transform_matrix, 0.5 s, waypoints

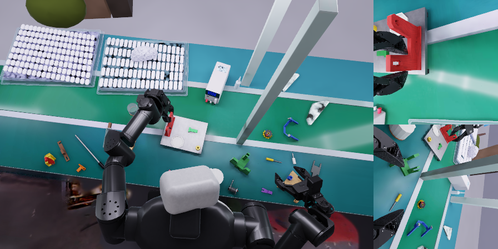R 258 -452 239, 74 30 -60, 36 -93 -2, 92. L 558 116 75, -6 -25 -97, 98 -20 -1, 39. Camera 49 -5 1389, 34 2 -94, 5 -100 0
right matrix: 0.565 0.361 0.743 0.258 0.205 -0.933 0.297 -0.452 0.799 -0.015 -0.600 0.239; gripper: 0.092
left matrix: 0.193 0.979 -0.062 0.558 0.946 -0.202 -0.252 0.116 -0.260 -0.010 -0.966 0.075; gripper: 0.039

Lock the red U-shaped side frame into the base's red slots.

left matrix: 0.191 0.980 -0.055 0.565 0.947 -0.198 -0.253 0.115 -0.259 -0.003 -0.966 0.075; gripper: 0.035
